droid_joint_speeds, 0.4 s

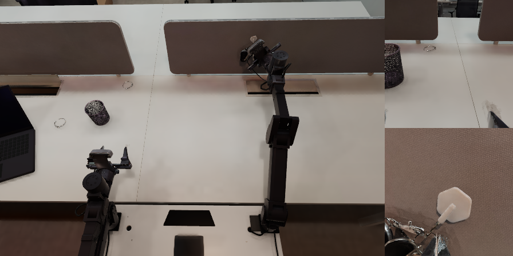R joints -6 152 144 8 -24 -39, 742 -308 220, 95 32 -4, 28 -73 63, 1. L joints 2 2 0 -1 3 -1, 246 299 140, 99 -3 -11, -2 -100 3, 88. Camera -146 -37 956, 52 3 -86, 2 -100 -2

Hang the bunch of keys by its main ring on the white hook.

[0.00, 0.03, 0.03, 0.00, 0.00, 0.00, 1.00, 0.00, 0.00, 0.00, 0.00, 0.00, 0.00, 0.00]
